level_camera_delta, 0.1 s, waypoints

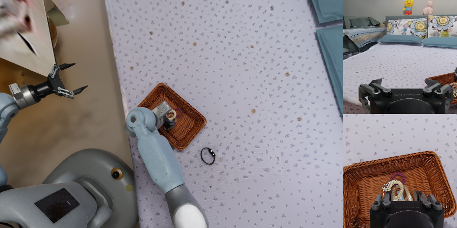R -1 1082 129, 34 93 14, 58 -9 -81, 50. L -353 918 282, 83 29 48, 50 0 -86, 104. Camera 1166, 0 99 13, 100 0 0

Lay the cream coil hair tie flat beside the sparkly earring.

R502511502500499498470
